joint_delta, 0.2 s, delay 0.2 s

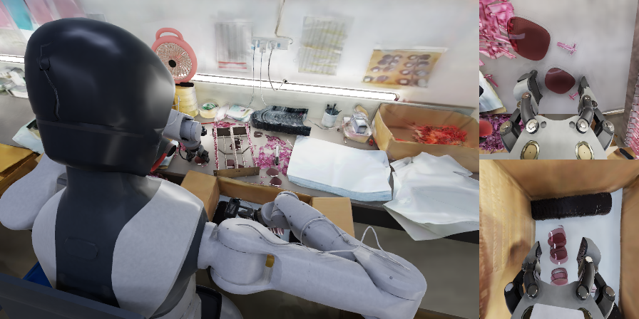R joints -32 5 10 -134 -37 -38 24, 221 -188 142, 3 63 -77, 100 -8 -3, 73. L joints 144 91 -121 -78 -84 28 -24, 523 78 155, 28 1 -96, 0 -100 -1, 73. Camera -181 -279 935, 68 15 -71, 22 -98 0

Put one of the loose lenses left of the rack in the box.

R558517578497685489635501 L505502500503500501500461
